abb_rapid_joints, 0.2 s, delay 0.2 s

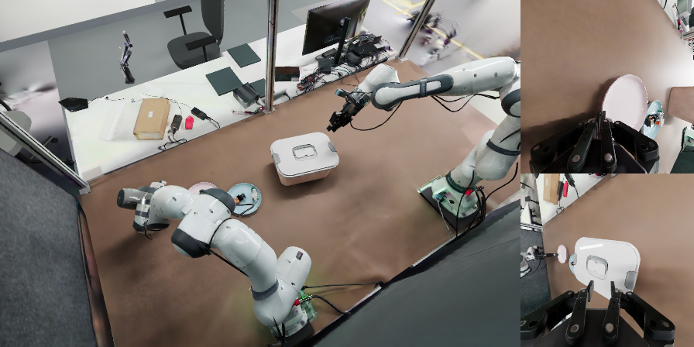R joints 31 7 7 -117 37 143 17, 488 -65 283, 5 54 -84, -7 -83 -55, 36. L joints 30 44 0 -91 -34 115 48, 589 720 37, 1 -56 -83, 2 -83 56, 3. Camera -68 648 1243, 45 -25 -86, -49 -87 0
T_ROB_R: MoveAbsJ [30.6,7.3,7.4,-116.8,36.8,143.1,16.5], vmax, fine, tool0;
T_ROB_R: g_MoveTo 35.6;
T_ROB_L: MoveAbsJ [29.6,44.4,0.4,-91.1,-34.2,114.6,48.3], vmax, fine, tool0;
T_ROB_L: g_MoveTo 3.4;

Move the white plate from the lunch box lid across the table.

T_ROB_R: g_MoveTo 36.5;
T_ROB_L: MoveAbsJ [29.2,46.7,0.3,-89.1,-33.4,114.8,48.7], vmax, fine, tool0;
T_ROB_L: g_MoveTo 0.0;
